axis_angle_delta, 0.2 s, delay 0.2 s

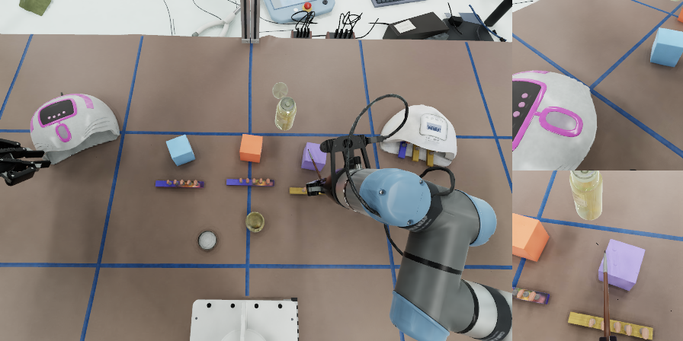R 393 -192 153, 36 5 -93, 17 -99 1, 5. L 459 523 129, 39 -46 -80, -77 -64 0, 35. Camera 187 -15 796, 35 -2 -94, 0 -100 2

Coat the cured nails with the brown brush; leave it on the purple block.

right position: 5.9 -1.8 -5.5; rotation: 0.18 -0.98 -0.02 23.7; gripper: 0.0
left position: 0.0 0.0 0.0; gripper: 3.4
